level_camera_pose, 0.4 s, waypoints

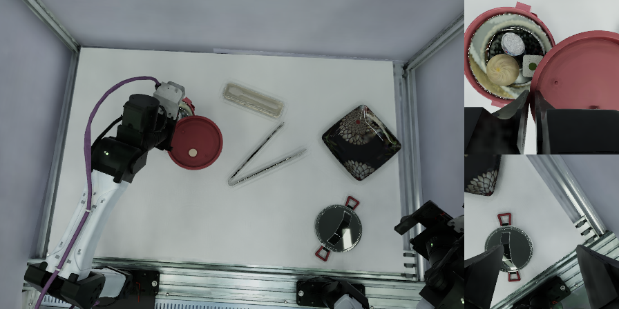R 448 754 -23, 40 78 49, 78 -1 -63, 89. L -158 775 230, 27 78 57, 91 -1 -42, 9. Camera 1009, 0 98 21, 100 0 0
R612688244540578549578499437089 L460694308527578557591499458009

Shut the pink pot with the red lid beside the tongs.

R612688244540578549578499437090 L452693315527576560591500459000
